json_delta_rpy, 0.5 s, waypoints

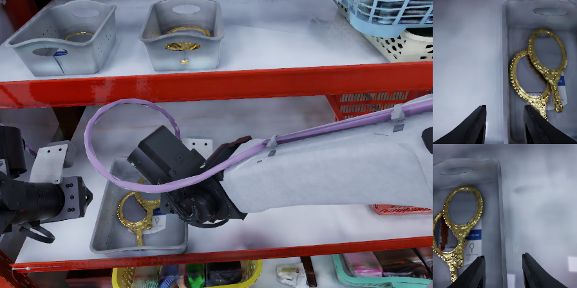R 268 65 135, 67 18 -72, 11 -98 -14, 30. L 245 273 133, 65 -5 -76, 9 -99 14, 29. Camera -81 -11 566, 74 5 -67, 5 -100 -3

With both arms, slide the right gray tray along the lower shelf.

{"done": true}
